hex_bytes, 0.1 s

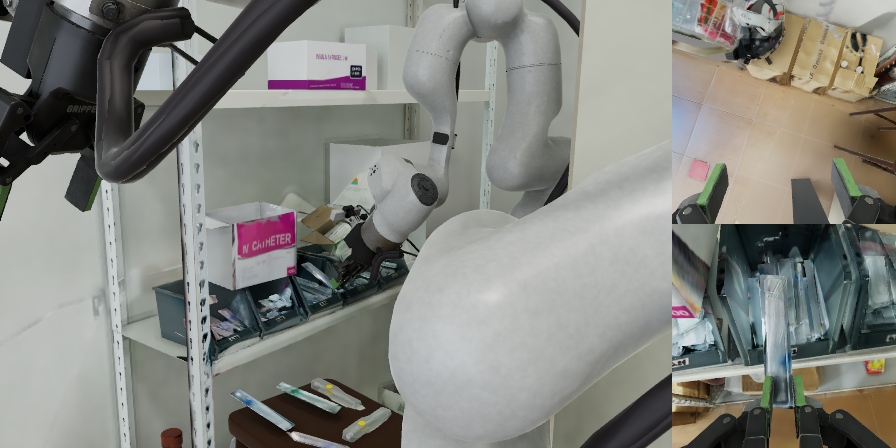R 8 430 1408, -49 71 50, 71 -1 71, 21. L -241 97 496, -45 88 13, 34 3 94, 91. Camera 1265, 0 21 98, 100 0 0

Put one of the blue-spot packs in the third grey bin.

86282788E7EF816825FEB80080080080080080000C
